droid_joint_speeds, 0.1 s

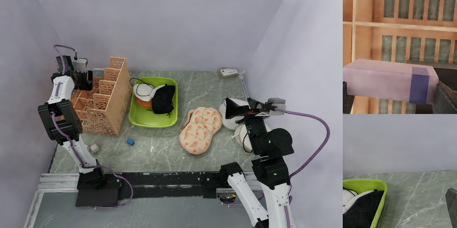R joints 14 23 55 -21 6 10, 191 -270 430, 97 13 20, 18 -96 -20, 90. L joints 17 110 92 -33 11 19, 475 429 155, 65 0 -76, -7 -100 -7, 64. Camera -188 1 957, 52 -4 -85, -2 -100 4

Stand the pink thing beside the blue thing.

[0.00, 0.00, 0.00, 0.00, 0.00, 0.00, 0.00, 0.14, -0.45, -0.41, -0.13, 0.10, 0.25, 0.33]
